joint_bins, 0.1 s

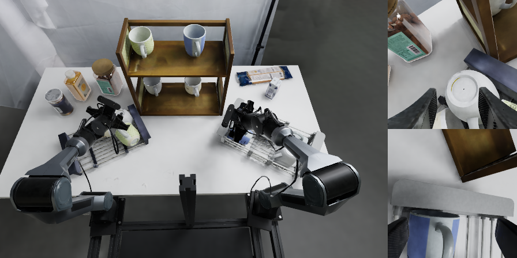R joints 34 75 -38 1 24 -55, 297 -202 145, 53 20 -82, 81 -39 43, 87. L joints -5 74 -32 -34 2 62, 347 284 146, 78 -4 -63, -33 -87 -35, 40. Camera -162 -22 900, 49 -2 -87, -2 -100 0

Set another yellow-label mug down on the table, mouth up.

127 123 130 119 135 126 225 140 125 122 136 147 136 101
